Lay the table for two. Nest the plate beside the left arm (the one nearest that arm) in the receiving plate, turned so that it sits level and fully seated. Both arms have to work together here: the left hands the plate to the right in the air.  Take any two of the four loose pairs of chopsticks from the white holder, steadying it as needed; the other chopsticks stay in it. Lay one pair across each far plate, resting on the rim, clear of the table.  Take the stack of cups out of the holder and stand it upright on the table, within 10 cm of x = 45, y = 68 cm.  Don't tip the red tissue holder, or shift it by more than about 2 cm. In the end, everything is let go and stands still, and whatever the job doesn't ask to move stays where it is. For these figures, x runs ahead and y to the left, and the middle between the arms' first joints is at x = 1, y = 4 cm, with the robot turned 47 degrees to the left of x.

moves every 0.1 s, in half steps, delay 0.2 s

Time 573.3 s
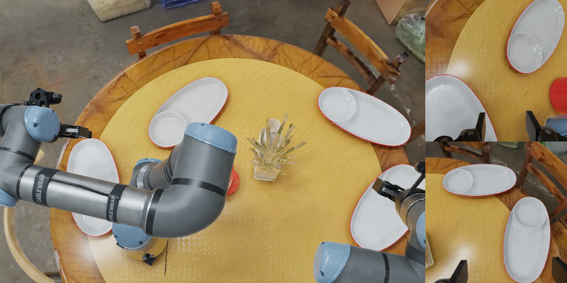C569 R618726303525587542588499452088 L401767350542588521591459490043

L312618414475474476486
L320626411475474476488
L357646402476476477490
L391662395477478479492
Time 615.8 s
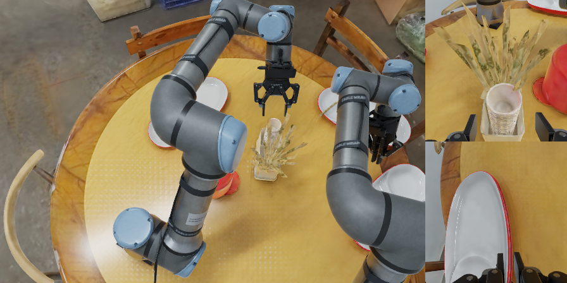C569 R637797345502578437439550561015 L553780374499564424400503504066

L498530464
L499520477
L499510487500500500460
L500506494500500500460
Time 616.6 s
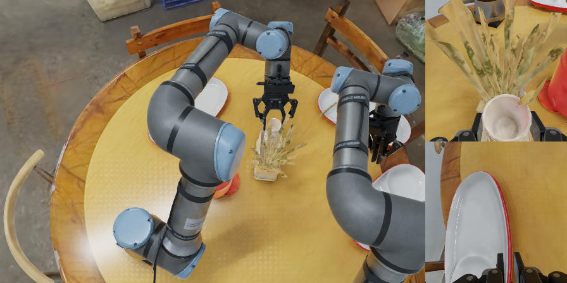C569 R637797345502578437439550561015 L553785367499564424400503504043

L501498502500500500460
L501478508492500501460
L503458514484500502490
L506436521477500503490
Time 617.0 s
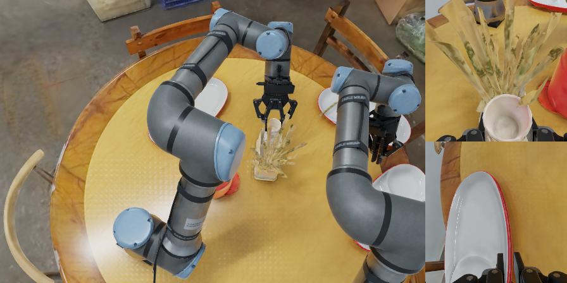C569 R637797345502578437439550561015 L553785367499564423400503504043

L505420528472500505490
L505400533475500503490
L504386537477500503490
L502372538484500502490
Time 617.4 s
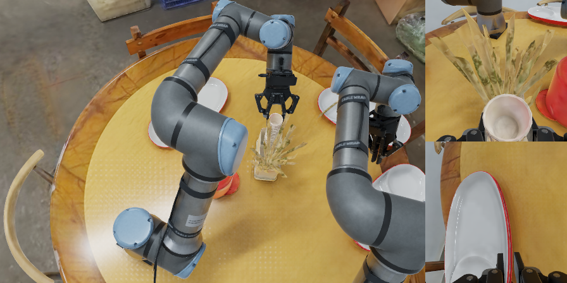C569 R637797345502578437439550561015 L553777370498557418400501504043

L500364539489500500490
L502360547494496500490
L502360558496492501490
L510394600501472502490
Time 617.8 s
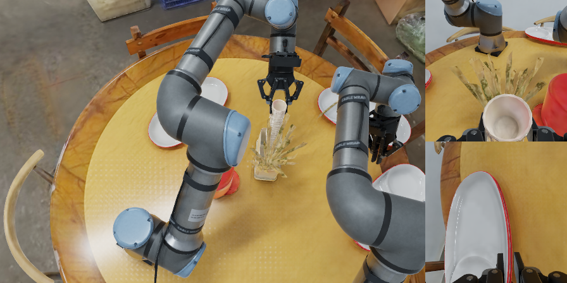C569 R637797345502578437439550561015 L554761374497551414400501504043

L517426638503454503490
L529478669508430503490
L539518689512412504490
L548554694513400506490
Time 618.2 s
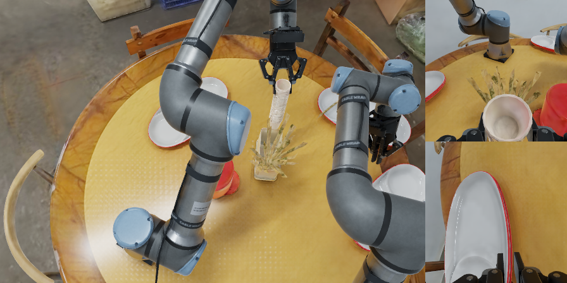C569 R637797345502578437439550561015 L556749387508552415400500491043

L554576694515392505490
L557588690515388505490
L557592686515386505490
L552602673515398505490
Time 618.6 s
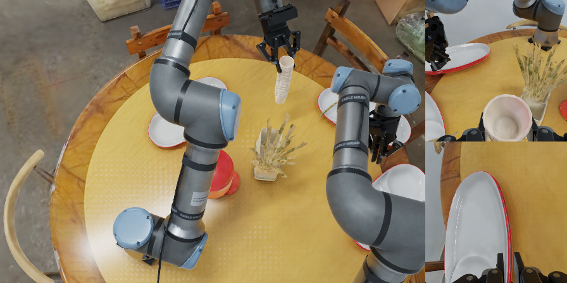C569 R637797345502578437439550561015 L562756410540558429413500451043

L548612657512410504490
L537610623509434501490
L527606595506454500490
L518576560502474499490
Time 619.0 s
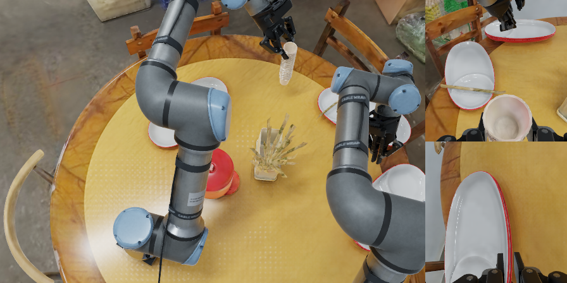C569 R637797345502578437439550561015 L569769430563563455440502420043

L510552535502486499490
L503532518500492500490
L499518509
L498512505
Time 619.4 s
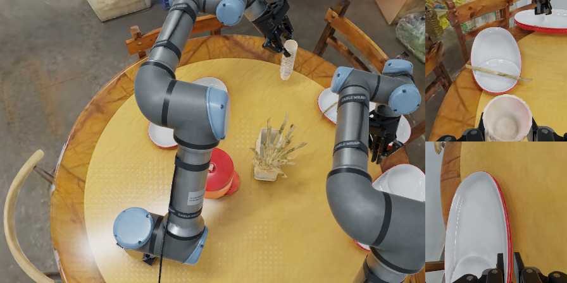C569 R637797345502578437439550561015 L571777437568563463449504414043

L499508503
L499506503
hold
hold
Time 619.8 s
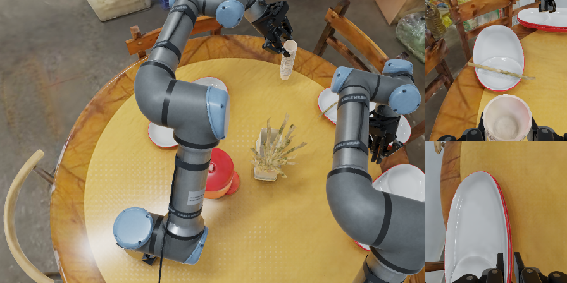C569 R637797345502578437439550561015 L571778438568563464450503413043

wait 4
L500514500
L500532500
L500540500
L500544500
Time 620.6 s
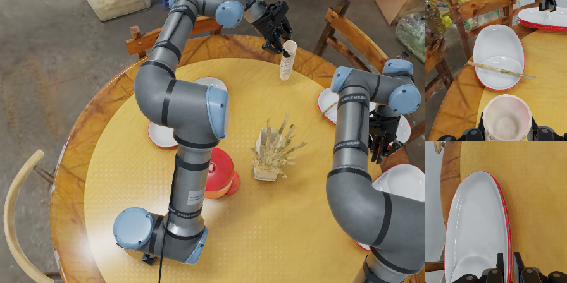C569 R637797345502578437439550561015 L571780438568563463451503413043

L500540500
L500534500
L500524500
L500516500
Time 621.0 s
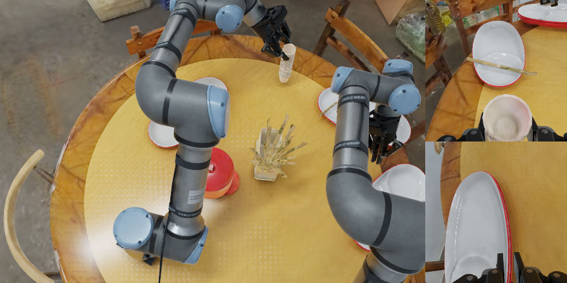C569 R637797345502578437439550561015 L571784438568563463451503413043

L500510500500500500538
L500506500500500500538
L500502500500500500538
L500500500500500500538
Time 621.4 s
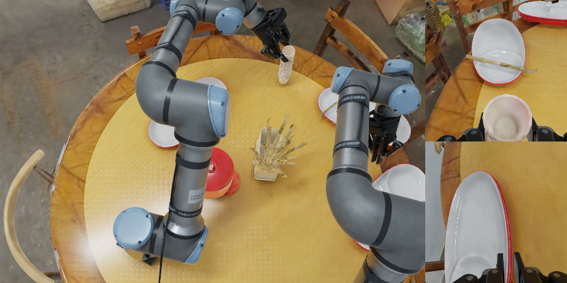C569 R637797345502578437439550561015 L571786438568563463451503413043

L500498500500500500534
L500498500500500500518
hold
hold
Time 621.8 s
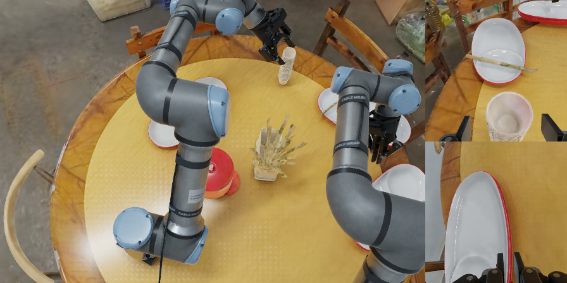C569 R637797345502578437439550561015 L571787438568563463451503413080

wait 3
L484484509
L468470517
L445448529
L429432537
L417420544
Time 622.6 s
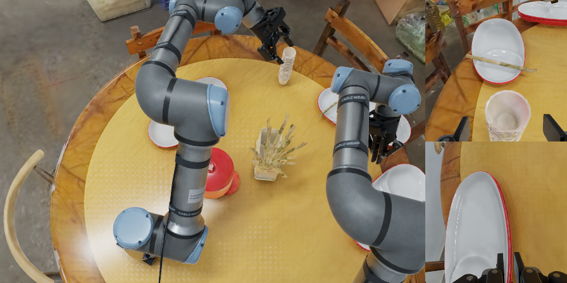C569 R637797345502578437439550561015 L569785439568563463451503413080

L412416548
L417420544
L426428541
L447450528
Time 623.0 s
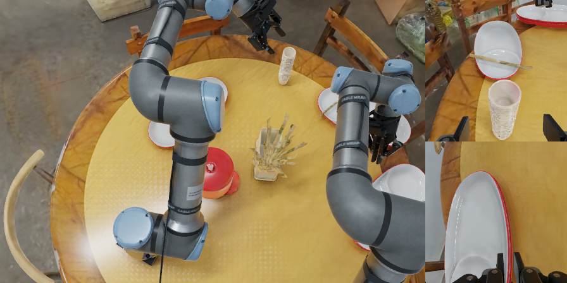C569 R637797345502578437439550561015 L559775444568563463451503413080

L466470518
L480486510
L491494504
L494498502
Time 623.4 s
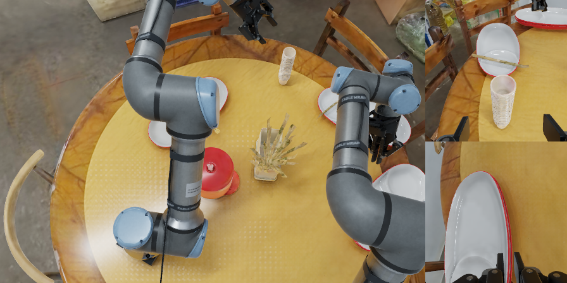C569 R637797345502578437439550561015 L553769448568563463451503413080

hold
hold
hold
hold
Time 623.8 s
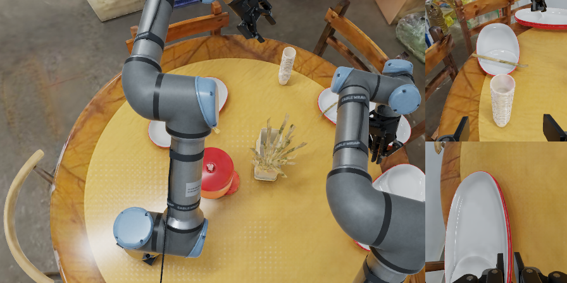C569 R637797345502578437439550561015 L552769448568563463451503413080

hold
hold
hold
hold
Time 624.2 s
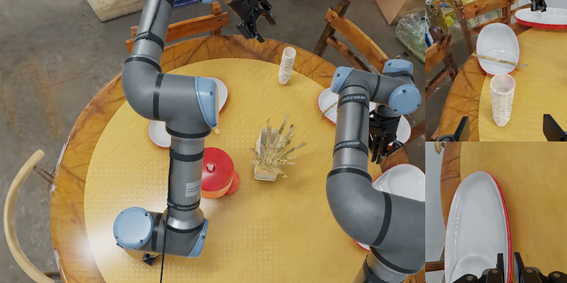C569 R637797345502578437439550561015 L552769448568563464451503413080

hold
hold
hold
hold
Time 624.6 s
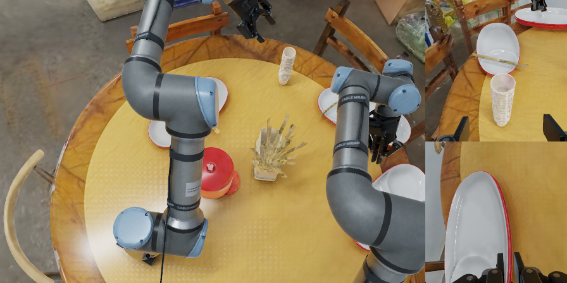C569 R637797345502578437439550561015 L552769448568563464451503413080

hold
hold
hold
hold
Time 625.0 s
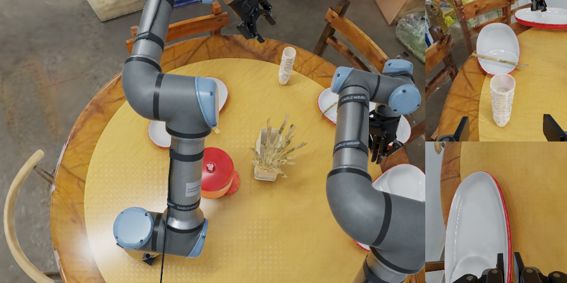C569 R637797345502578437439550561015 L552769448568563463451503413080

done
